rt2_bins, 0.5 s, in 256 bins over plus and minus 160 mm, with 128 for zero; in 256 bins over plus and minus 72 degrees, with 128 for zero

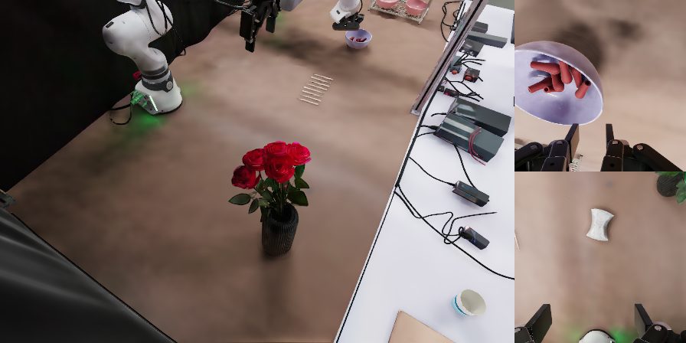R 514 -575 482, -12 3 -99, -2 -100 -3, 87. L 513 337 99, -2 61 -79, -97 -21 -14, 32. Camera 847 -1140 869, -29 48 -83, 86 51 0

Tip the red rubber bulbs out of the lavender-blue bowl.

0 128 128 128 128 128 128 1 127 126 127 128 128 128 162
